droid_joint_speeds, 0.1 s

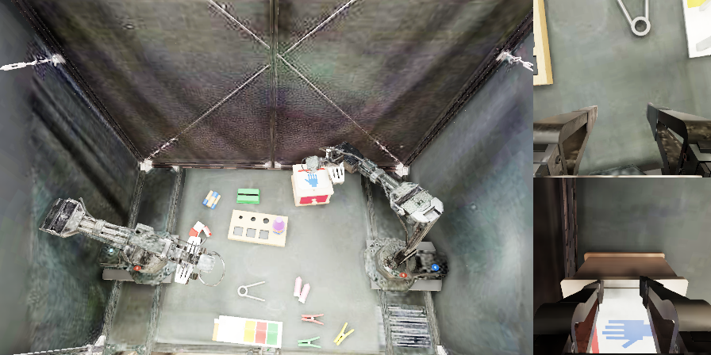R joints -56 10 8 0 69 -62, 334 -242 133, 2 1 -100, -99 -11 -2, 37. L joints -12 -36 51 1 54 -2, -50 240 150, -6 -33 -94, -98 21 -1, 53. Camera -231 -4 1239, 44 2 -90, 3 -100 -1

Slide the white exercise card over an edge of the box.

[0.00, 0.03, 0.02, 0.00, -0.05, 0.00, 0.27, 0.00, 0.00, 0.00, 0.00, 0.00, 0.00, 0.00]
